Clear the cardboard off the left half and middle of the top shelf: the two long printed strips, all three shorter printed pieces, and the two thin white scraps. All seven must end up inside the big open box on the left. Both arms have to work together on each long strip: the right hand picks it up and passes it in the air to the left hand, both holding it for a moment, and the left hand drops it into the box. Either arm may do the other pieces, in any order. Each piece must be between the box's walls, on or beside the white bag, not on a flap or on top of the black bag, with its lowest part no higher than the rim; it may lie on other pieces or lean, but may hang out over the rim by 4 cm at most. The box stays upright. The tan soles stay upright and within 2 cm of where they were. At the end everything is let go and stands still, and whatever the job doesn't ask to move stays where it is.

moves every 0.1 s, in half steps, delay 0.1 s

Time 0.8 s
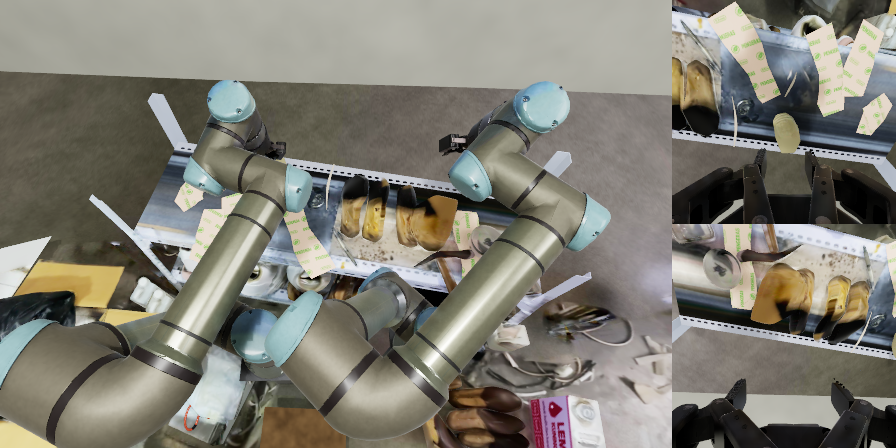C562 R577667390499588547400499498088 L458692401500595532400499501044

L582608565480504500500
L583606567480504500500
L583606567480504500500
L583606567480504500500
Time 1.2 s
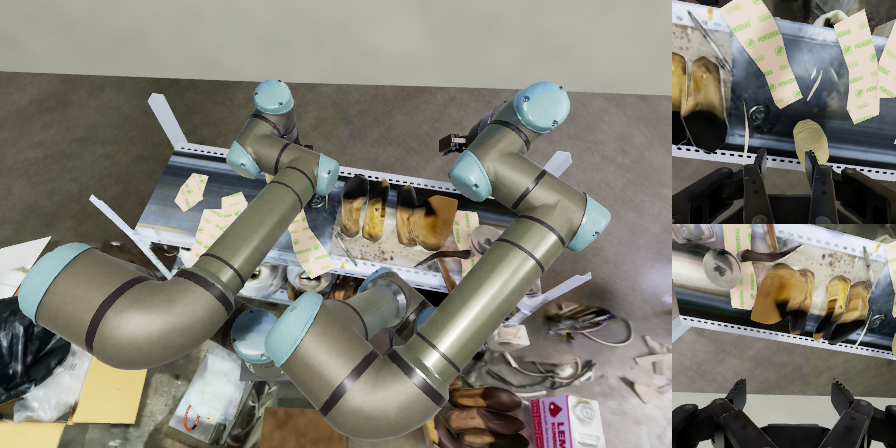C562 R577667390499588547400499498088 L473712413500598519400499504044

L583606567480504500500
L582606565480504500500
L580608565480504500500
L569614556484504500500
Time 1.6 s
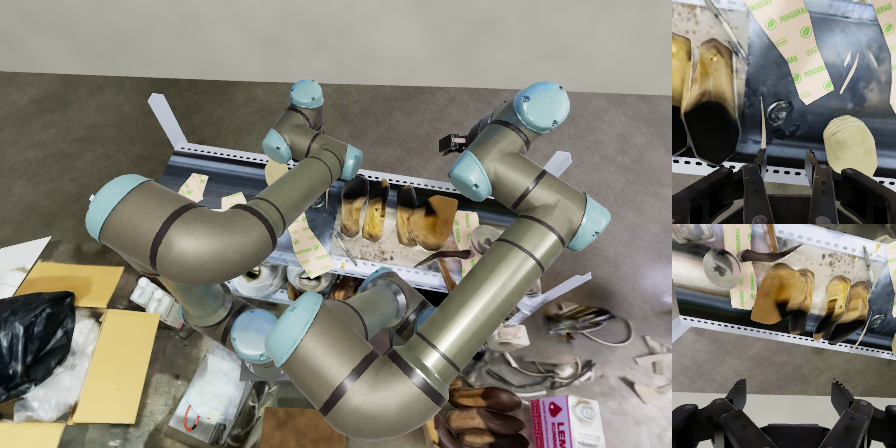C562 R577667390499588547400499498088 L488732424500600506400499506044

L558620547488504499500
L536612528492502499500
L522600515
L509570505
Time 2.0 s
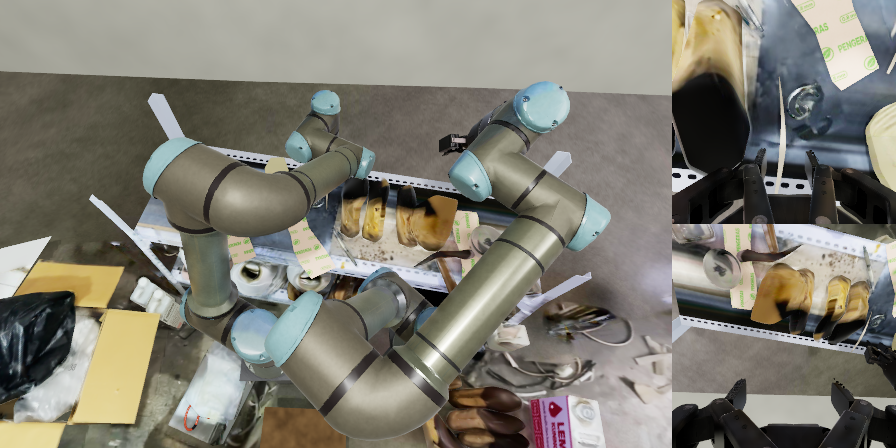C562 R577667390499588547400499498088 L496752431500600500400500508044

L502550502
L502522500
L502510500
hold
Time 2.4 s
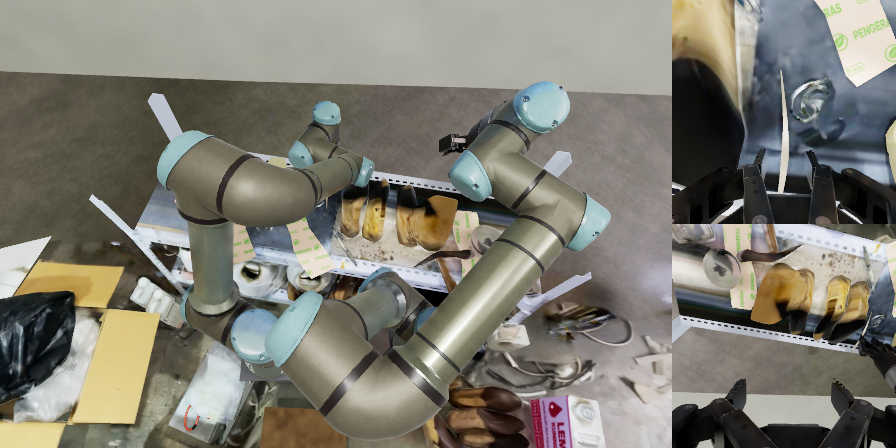C562 R577667390499588547400499498088 L496758431500600500400500508044

hold
L502510500
L504520500
L504532500
L504536500
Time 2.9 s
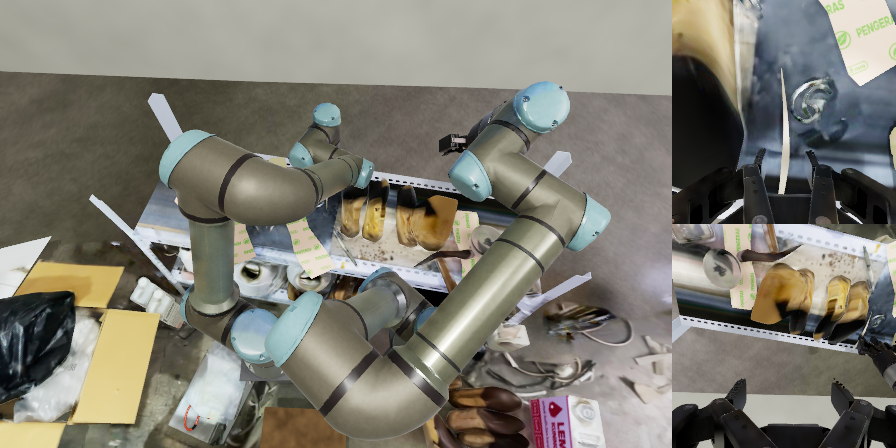C562 R577667390499588547400499498088 L496761431500600500400500508044

L502530500
L502520500
L500508500
L500504500
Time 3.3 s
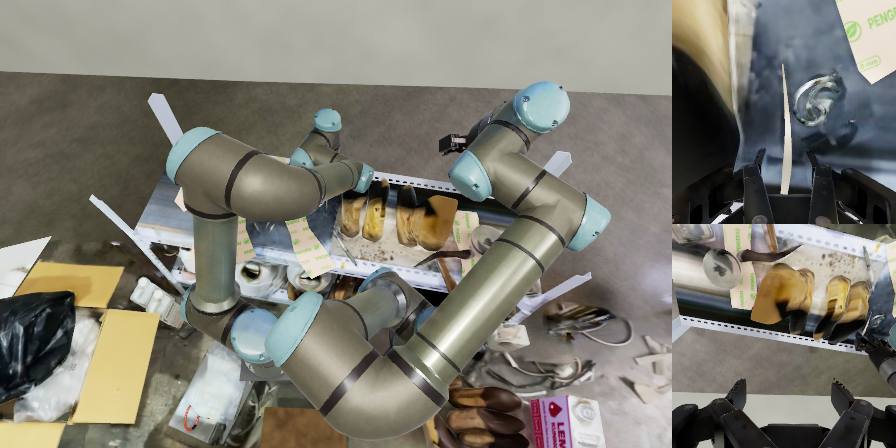C562 R577667390499588547400499498088 L496765431500600500400500508044

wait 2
L500504500
L500504500
L500504500
hold
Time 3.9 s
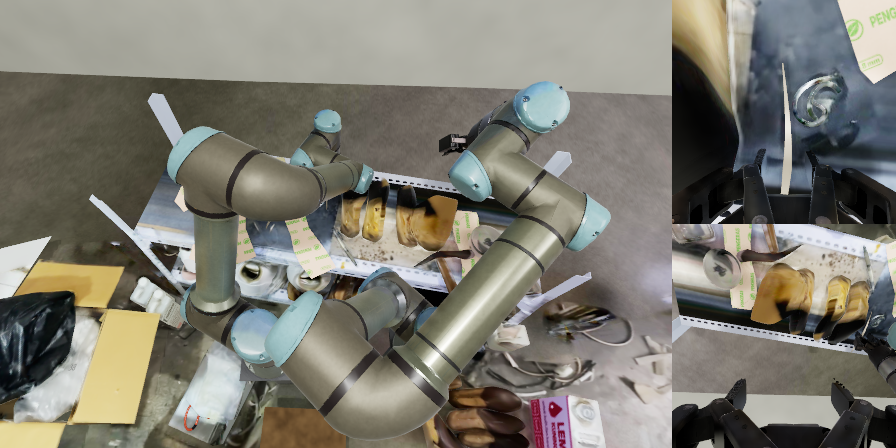C562 R577667390499588547400499498088 L496766431500600500400500508044

hold
hold
hold
L500502500
L500504500
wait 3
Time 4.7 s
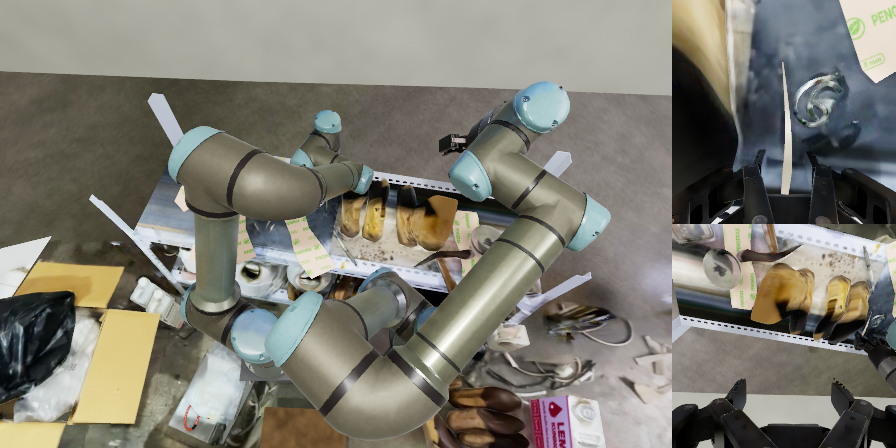C562 R577667390499588547400499498088 L496767431500600500400500508044

hold
L500502500
L500504500
hold
L500504498
L500504498
L500504498
L500504498
L500504498
L500504498
L500504498
L500498498
L500494498
L500494498
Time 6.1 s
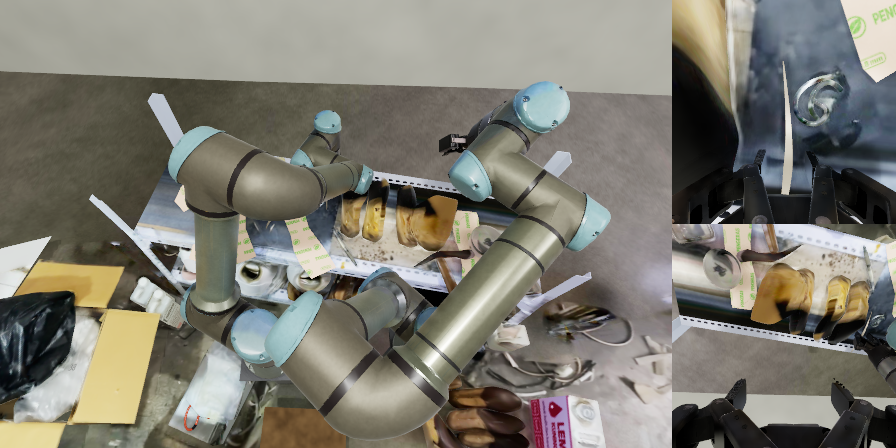C562 R577667390499588547400499498088 L496767431500600500400500508044

L500494500
L502494502
L502496500
L500498500
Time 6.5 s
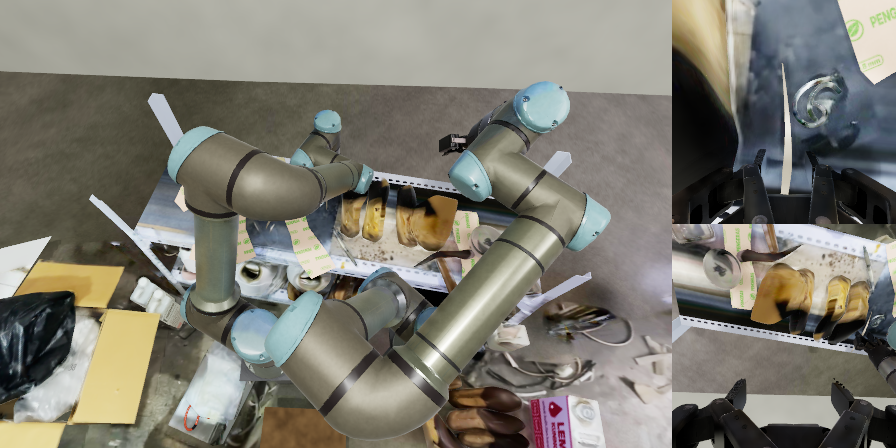C562 R577667390499588547400499498088 L496766431500600500400500508044

hold
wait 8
L500500500500500500461
L500500500500500500461
L500500500500502500463
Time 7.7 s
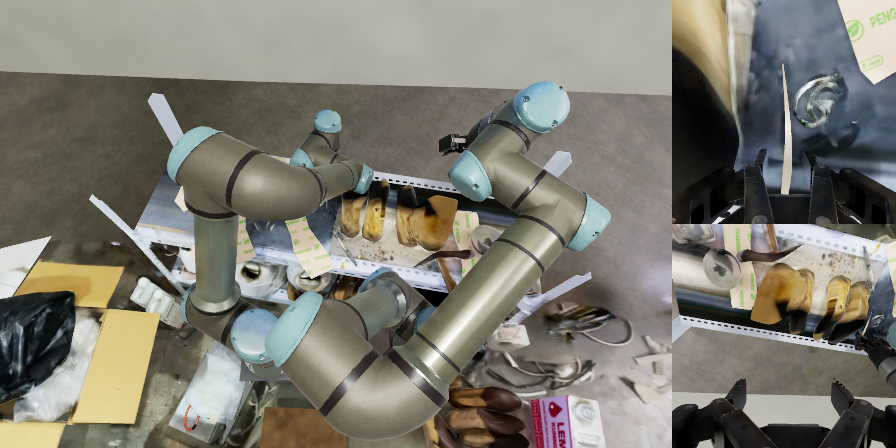C562 R577667390499588547400499498088 L496766431500600500400500508024

L500500500500502500480
L500500500500500500490
L500500500500500500490
L500500500500500500490
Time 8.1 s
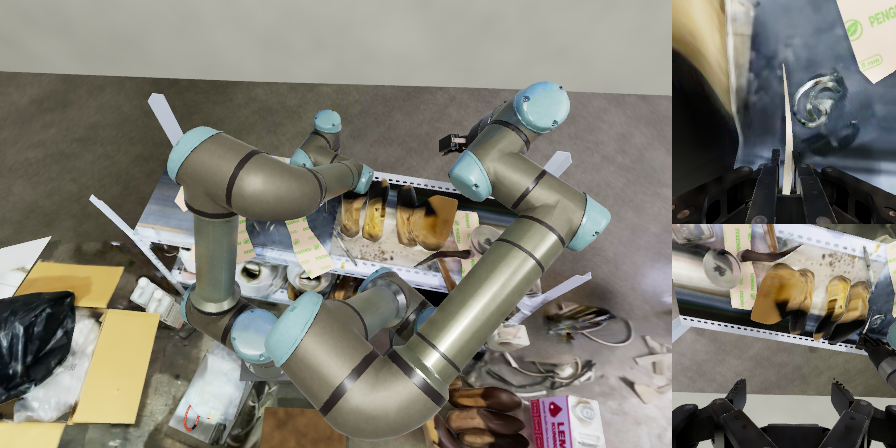C562 R577667390499588547400499498088 L496766431500600500400500508014

hold
hold
hold
L500480500
L500462500
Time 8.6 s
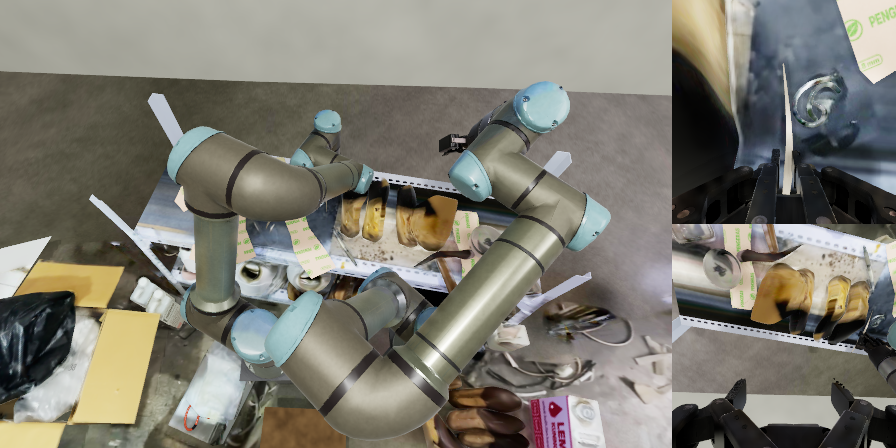C562 R577667390499588547400499498088 L496766431500600500400500509014

L494422497
L487396493
L446398468
L411420446500498500490
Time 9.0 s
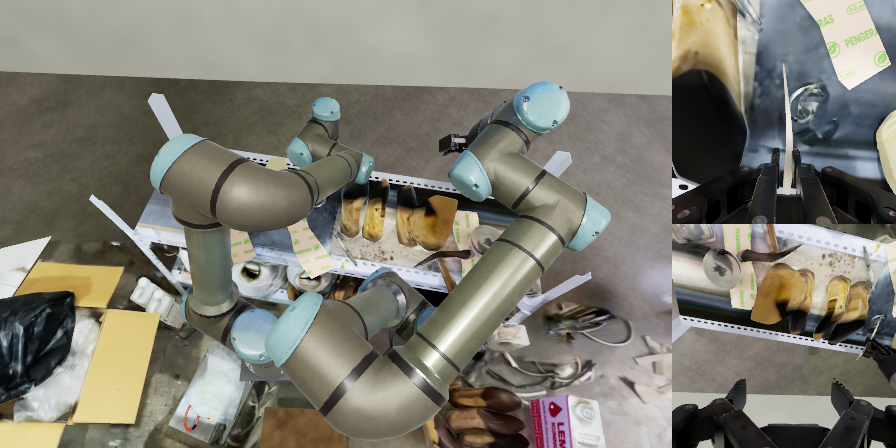C562 R577667390499588547400499498088 L493749429500600500400500509014

L376458426
L372478423
L367496419500498500490
L368494421
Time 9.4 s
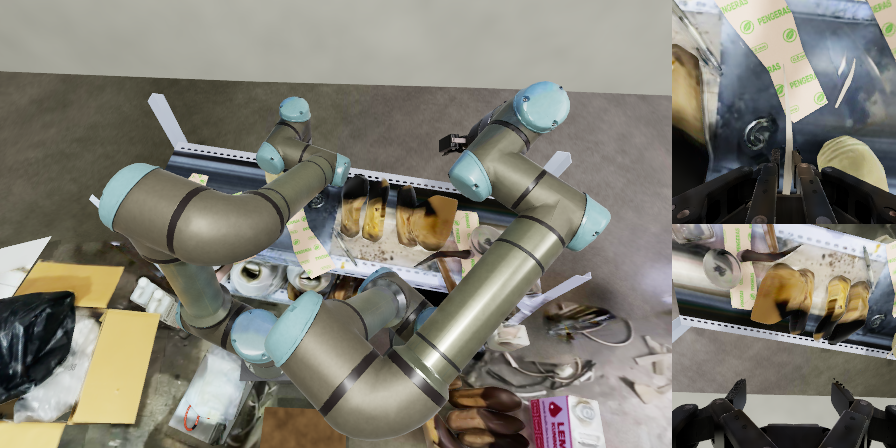C562 R577667390499588547400499498088 L470743415500600500400500508014

L365494420
L368494421500498500490
L367496419
L367496419498496500490
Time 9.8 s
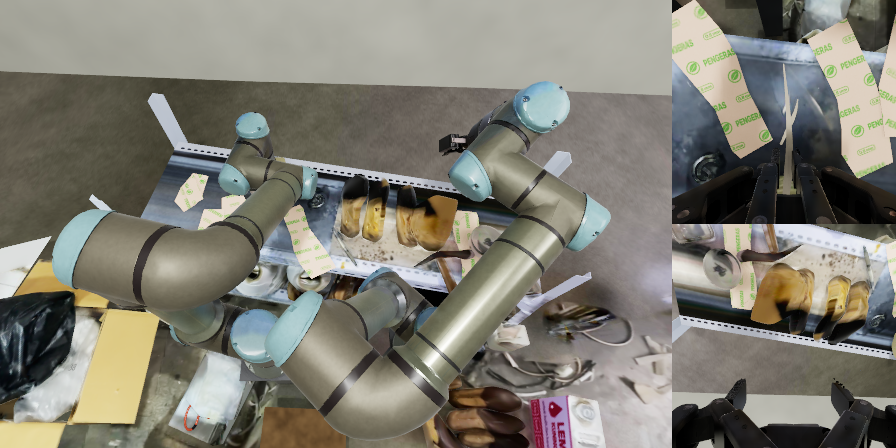C562 R577667390499588547400499498088 L445742400500600500400500506014

L367494417
L367494417
L367496419500498500490
L367496419
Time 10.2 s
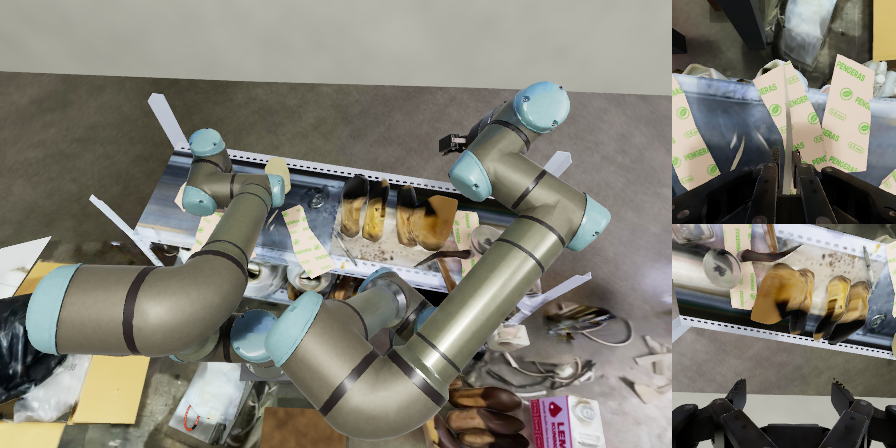C562 R577667390499588547400499498088 L421741385500600500400500505014

L367496419
L367496417500498500490
L367502417
L369506419
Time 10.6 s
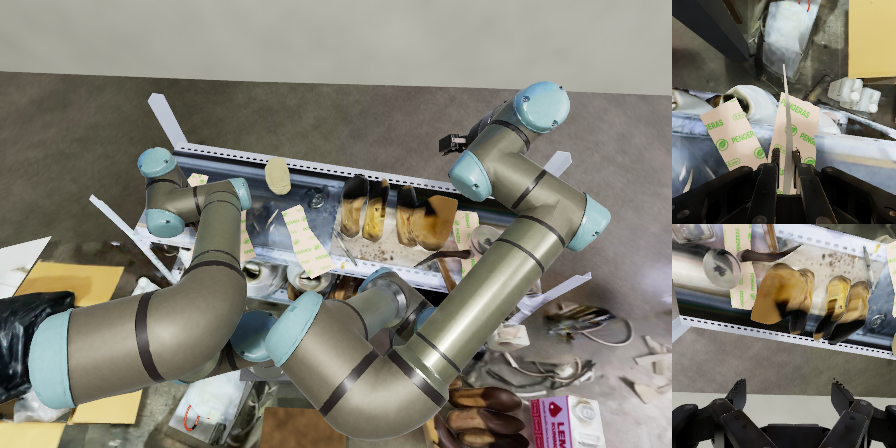C562 R577667390499588547400499498088 L396741370500600500400500503014

L368514421500498500490
L368520421
L369528419
L371534419500498500490
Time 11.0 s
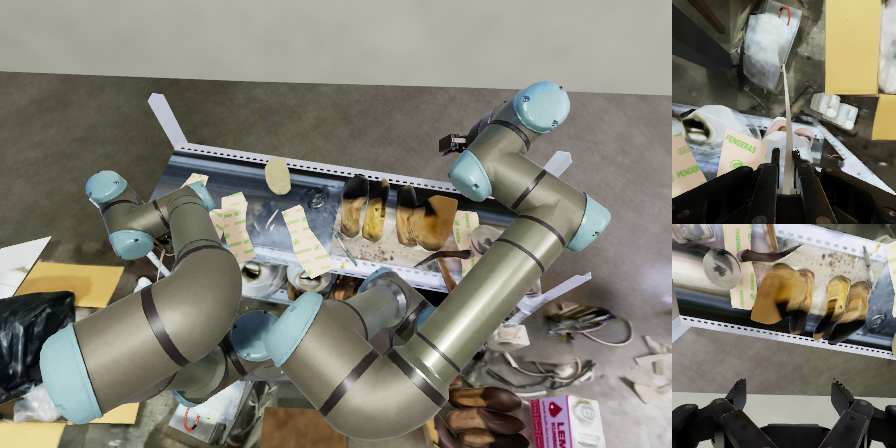C562 R577667390499588547400499498088 L372744355500600500400500502014

L374542421
L372548423500496498490
L376556422
L378562424
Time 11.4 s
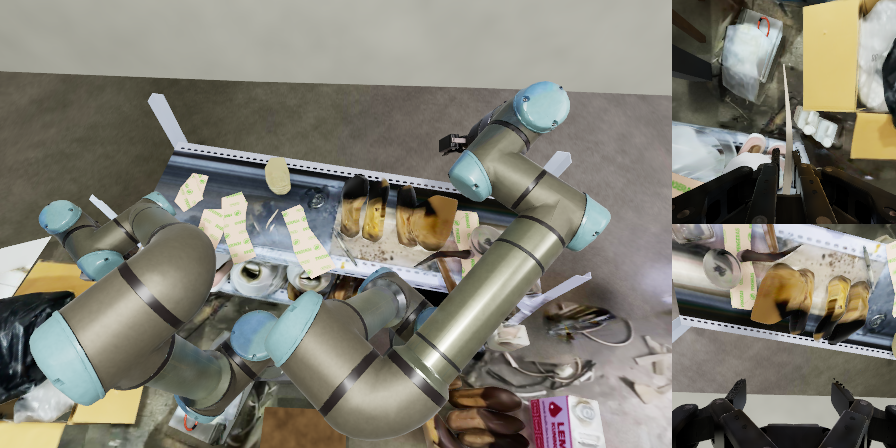C562 R577667390499588547400499498088 L348752341501600500400501500014

L380566424500498500490
L378566424
L380566424
L380566424498498500490
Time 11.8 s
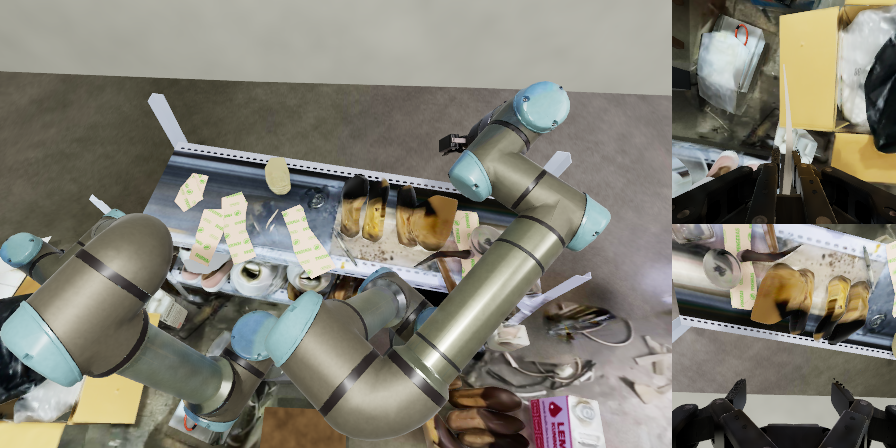C562 R577667390499588547400499498088 L326764327500600500400500500014

L380568424
L380568424
L382568424500498500490
L382566426
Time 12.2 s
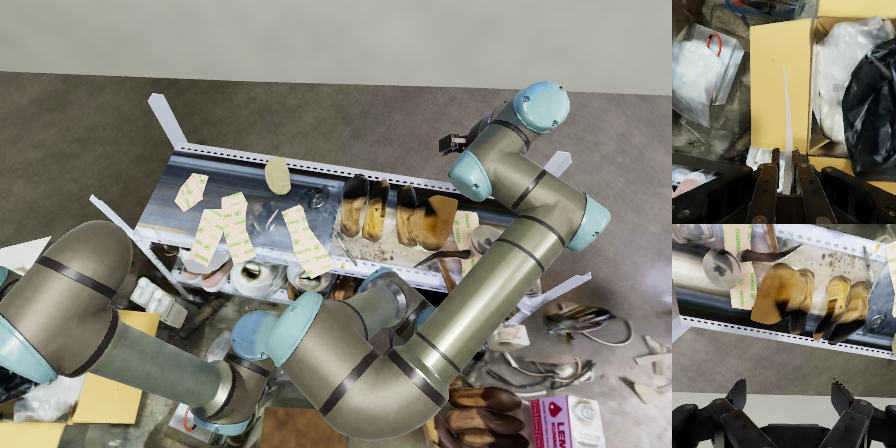C562 R577667390499588547400499498088 L304776313500600500400500498014

L397558434
L413552444500498498490
L443538461
L458528471
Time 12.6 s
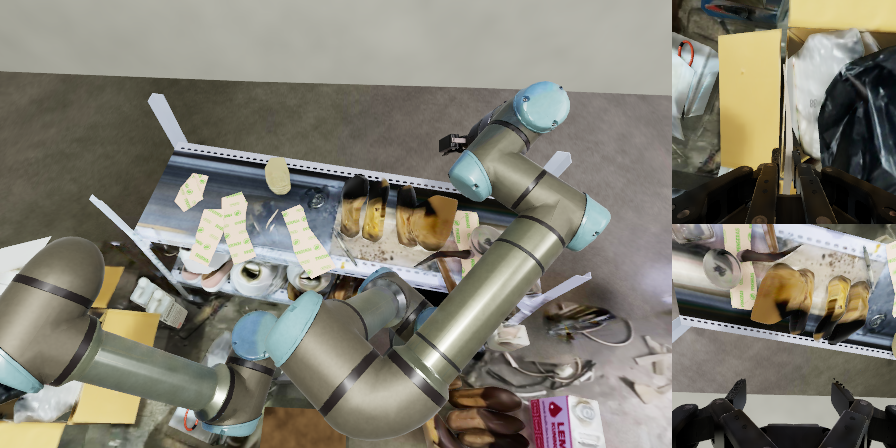C562 R577667390499588547400499498088 L287785302500600500400500497014

L482514486
L493508493
L502504500
L502504500
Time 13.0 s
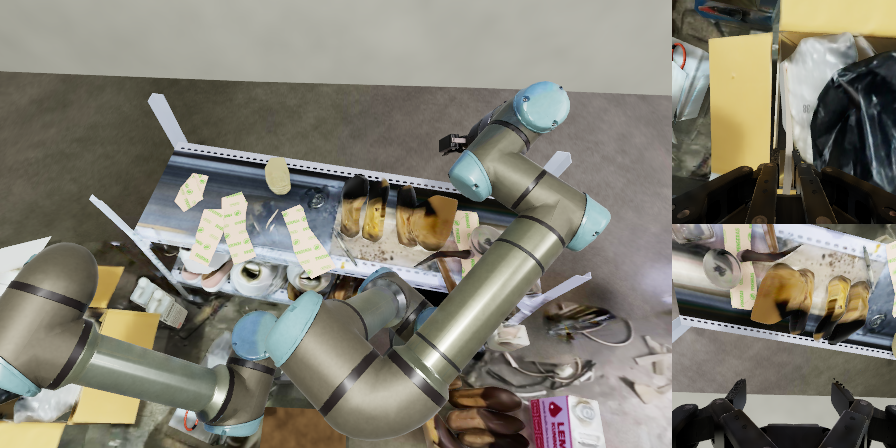C562 R577667390499588547400499498088 L284786301500600500400500497014

L502504500
L502504500
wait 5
L496514498
L492526497
L479558494
L469578494
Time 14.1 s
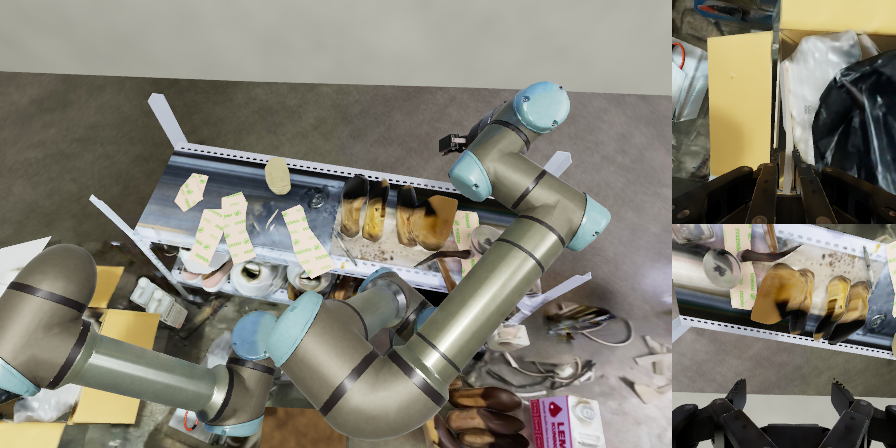C562 R577667390499588547400499498088 L283791300501600499400501497014

L460610489
L456624487
L460638487
L465638490
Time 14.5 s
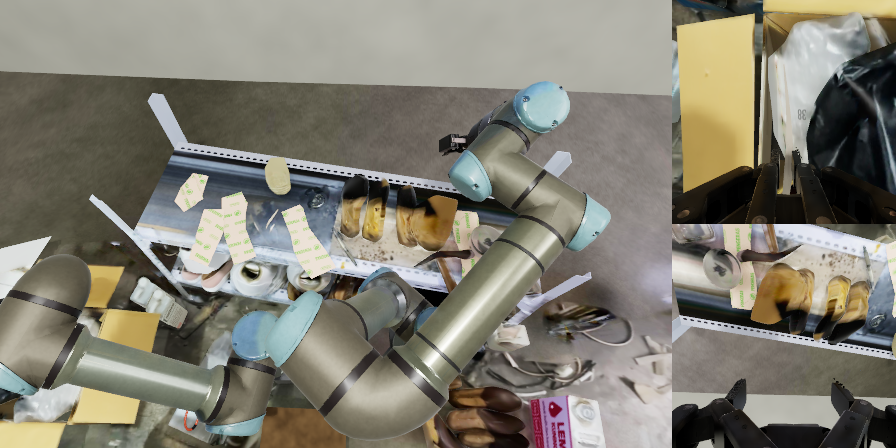C562 R577667390499588547400499498088 L276813298501600499400501497014

L477636493
L483632496
L494614499
L496594500
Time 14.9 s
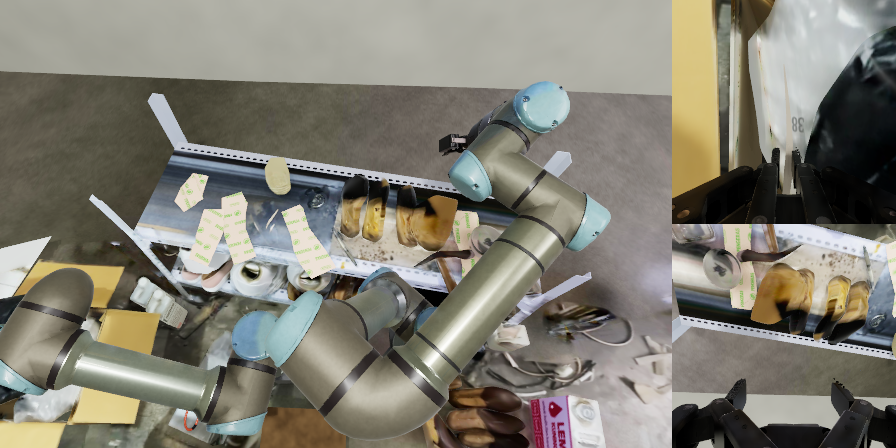C562 R577667390499588547400499498088 L273838297501600499400501497014

L498562500
L496542500
L496518500
L498508500
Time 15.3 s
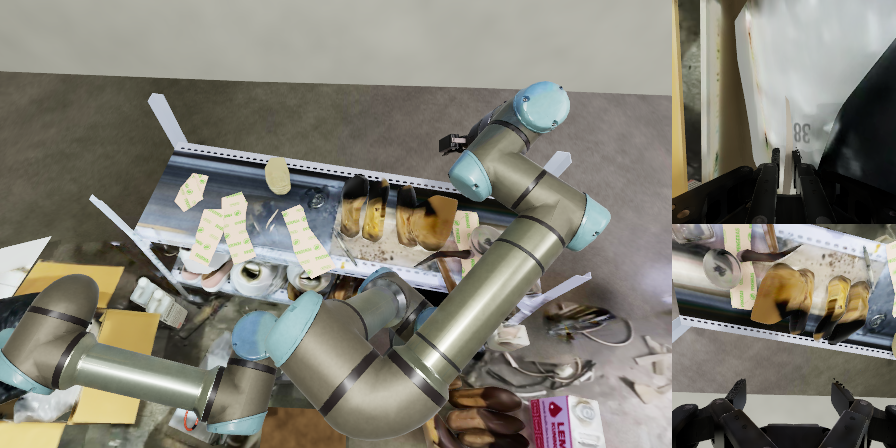C562 R577667390499588547400499498088 L273847297501600499400501497014

hold
hold
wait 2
L498498500500498500529
L498500500500498500529
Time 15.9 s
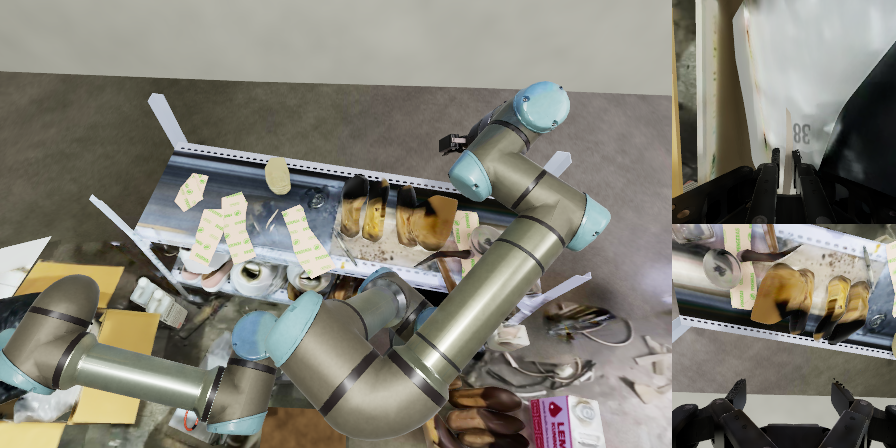C562 R577667390499588547400499498088 L273847297501600500400501497014

L498480500500498500529
L500462500500500500517
L500416500
L496384500
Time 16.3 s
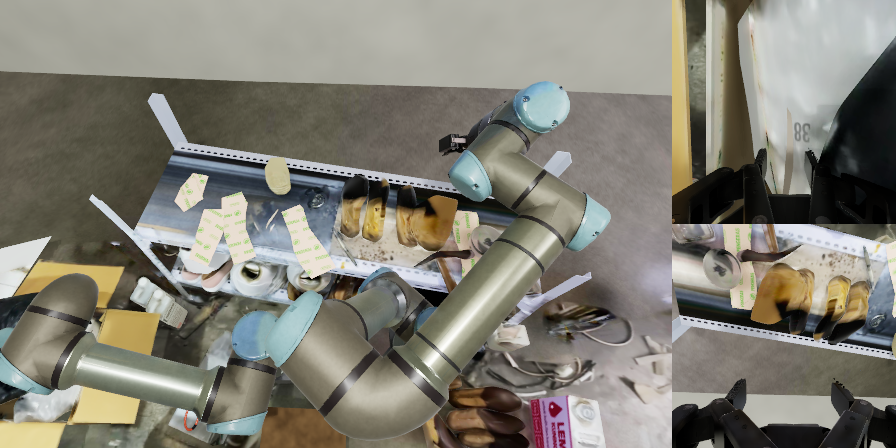C562 R577667390499588547400499498088 L274842297501600499400501496043

L503352506
L509344509
L540350527500504502500
L564362545500508502500
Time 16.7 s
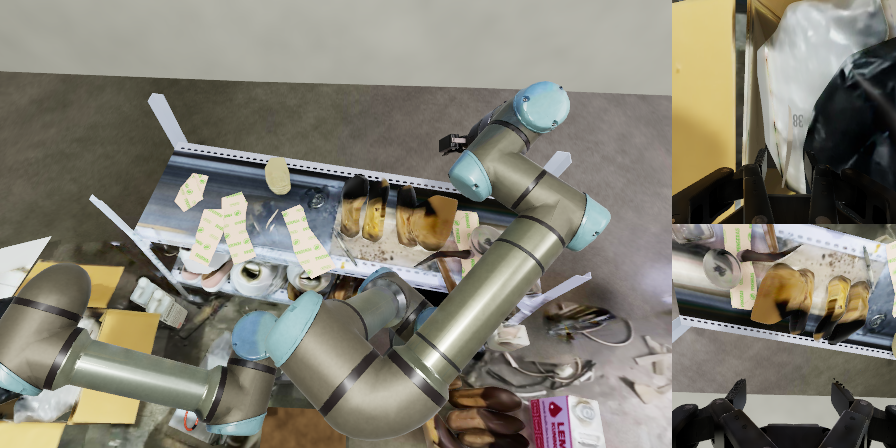C562 R577667390499588547400499498088 L276815298501600499400501497043

L594386561500510502500
L603398568500510502500
L614410573500510500500
L612410573500510500500
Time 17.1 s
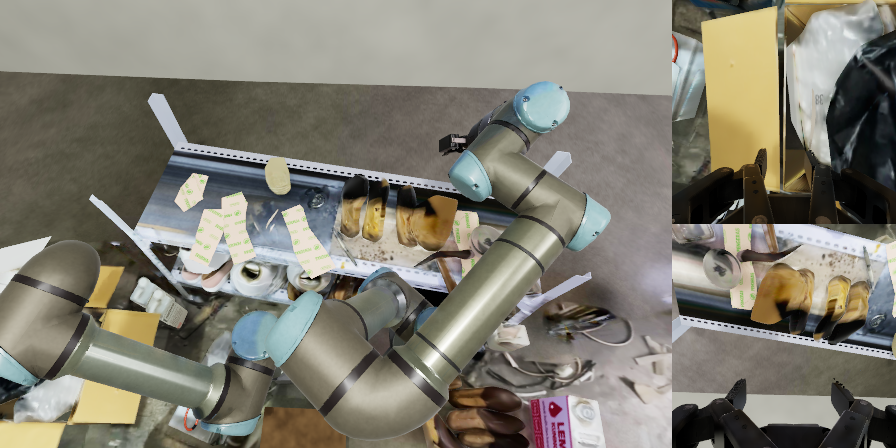C562 R577667390499588547400499498088 L295796310501600499400501503043

L611410571500510500500
L613412571500510502500
L613410571500510502500
L616412573500510502500
